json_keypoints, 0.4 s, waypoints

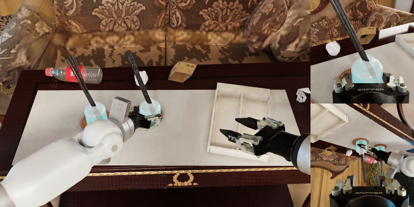R 525 -159 268, 69 60 -41, -64 77 3, 50. L 769 35 51, 77 -38 -51, -44 -90 0, 68. Camera 8 -3 886, 69 2 -72, 1 -100 -2
{"right": {"points": [442.0, -230.6, 317.1, 547.4, -185.9, 266.9, 502.6, -132.3, 269.2]}, "left": {"points": [676.9, 80.9, 112.6, 749.7, -4.0, 50.8, 788.7, 74.6, 51.0]}}

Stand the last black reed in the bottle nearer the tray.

{"right": {"points": [441.6, -231.5, 316.7, 547.4, -187.1, 267.0, 502.4, -133.0, 269.4]}, "left": {"points": [689.9, 85.3, 116.7, 769.4, 7.8, 56.8, 800.9, 79.1, 57.0]}}
